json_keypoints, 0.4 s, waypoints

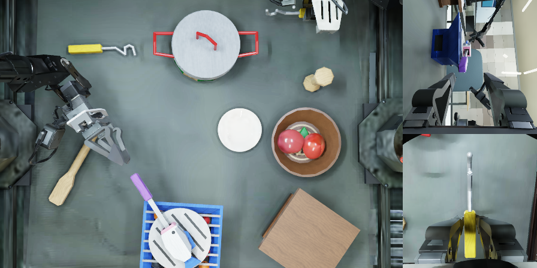R 293 -243 50, 0 17 -99, 100 1 0, 17. L -31 148 125, -84 -55 -2, -3 2 100, 46. Camera -2 -3 844, 3 -1 -100, 0 -100 1
{"right": {"points": [293.5, -263.0, 168.6, 274.8, -242.8, 50.3, 311.9, -242.4, 50.3]}, "left": {"points": [69.6, 214.0, 126.7, -31.8, 148.9, 157.8, -29.5, 147.3, 91.7]}}

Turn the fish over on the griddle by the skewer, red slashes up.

{"right": {"points": [293.7, -262.7, 168.7, 283.4, -242.5, 50.4, 303.4, -242.3, 50.4]}, "left": {"points": [50.3, 207.4, 108.6, -50.3, 141.3, 140.7, -49.6, 141.5, 74.2]}}
